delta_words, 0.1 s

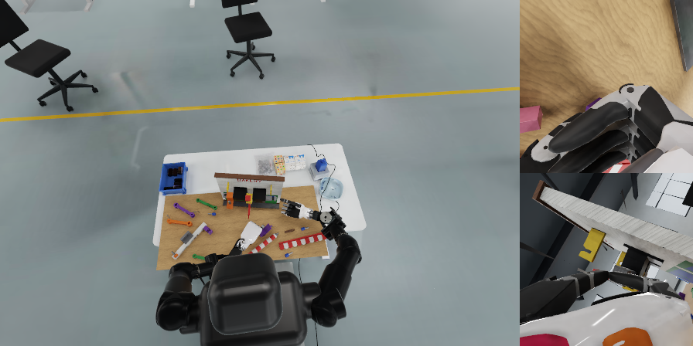R 104 1115 469, -81 -47 35, -29 84 45, 0, tips -23 133 184, -25 158 191, -32 130 140, -50 131 137, -69 135 136. L 6 1267 343, 42 86 31, 55 -50 67, 42, tips 26 116 191, 27 177 196, 33 132 138, 50 134 137, 68 137 134. Camera 1314, 0 87 49, 100 0 0

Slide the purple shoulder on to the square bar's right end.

R right 0t500499500i500499500 L down 9 near 2 tipaway 0 open 6t500501500i500500500
